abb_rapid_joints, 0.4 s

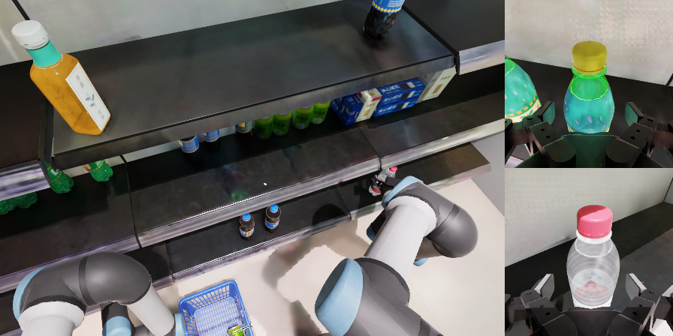R joints -243 25 50 -222 -66 -15, 537 -795 153, 71 -50 -50, -58 -82 0, 85. L joints -182 25 82 -256 -75 -9, 536 426 162, 84 22 -50, 26 -97 0, 85. Camera 145 2 1279, 49 -18 -85, -34 -94 1
T_ROB_R: MoveAbsJ [-243.1,24.7,50.4,-221.9,-66.1,-14.8], vmax, fine, tool0;
T_ROB_R: g_MoveTo 84.9;
T_ROB_L: MoveAbsJ [-182.2,24.7,82.0,-255.6,-75.1,-8.7], vmax, fine, tool0;
T_ROB_L: g_MoveTo 84.5;

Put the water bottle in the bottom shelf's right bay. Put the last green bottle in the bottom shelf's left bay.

T_ROB_R: MoveAbsJ [-247.1,19.9,67.2,-233.0,-62.8,-17.2], vmax, fine, tool0;
T_ROB_R: g_MoveTo 85.0;
T_ROB_L: MoveAbsJ [-186.6,26.4,91.5,-265.8,-71.4,-11.1], vmax, fine, tool0;
T_ROB_L: g_MoveTo 85.0;
